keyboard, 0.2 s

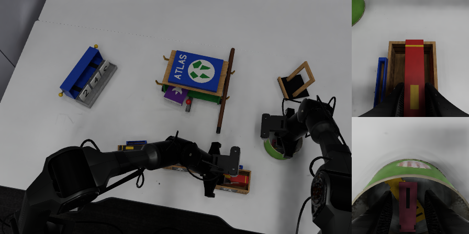R 309 907 302, -9 100 2, 18 0 98, 30. L 141 877 186, 60 80 -10, -17 0 -99, 20. Camera 944, 0 92 38, 100 0 0

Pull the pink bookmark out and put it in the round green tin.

R> x1 L> z15
